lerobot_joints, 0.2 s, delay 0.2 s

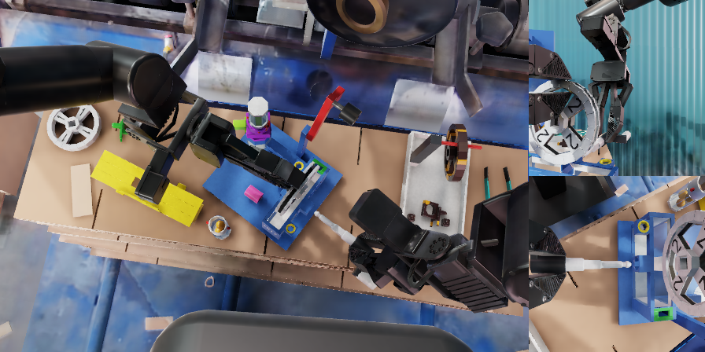R joints 83 -121 -50 -139 -90 39 -29, 246 -126 8, 16 29 -94, 87 -49 0, 20. L joints 98 146 55 -74 -56 -41 66, 317 6 109, -30 -95 0, -1 0 -100, 14. Camera 148 24 773, 25 4 -97, 16 -99 0
{"right_j1.pos": 82.5, "right_j2.pos": -120.7, "right_j3.pos": -50.4, "right_j4.pos": -139.1, "right_j5.pos": -90.4, "right_j6.pos": 38.7, "right_j7.pos": -28.5, "right_grip.pos": 19, "left_j1.pos": 97.6, "left_j2.pos": 145.7, "left_j3.pos": 54.5, "left_j4.pos": -74.2, "left_j5.pos": -56.0, "left_j6.pos": -41.5, "left_j7.pos": 65.8, "left_grip.pos": 14}

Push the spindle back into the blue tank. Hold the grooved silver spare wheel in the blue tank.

{"right_j1.pos": 82.1, "right_j2.pos": -124.1, "right_j3.pos": -51.4, "right_j4.pos": -137.7, "right_j5.pos": -94.4, "right_j6.pos": 39.9, "right_j7.pos": -30.5, "right_grip.pos": 7, "left_j1.pos": 99.6, "left_j2.pos": 148.2, "left_j3.pos": 53.8, "left_j4.pos": -69.7, "left_j5.pos": -54.9, "left_j6.pos": -43.6, "left_j7.pos": 68.3, "left_grip.pos": 0}
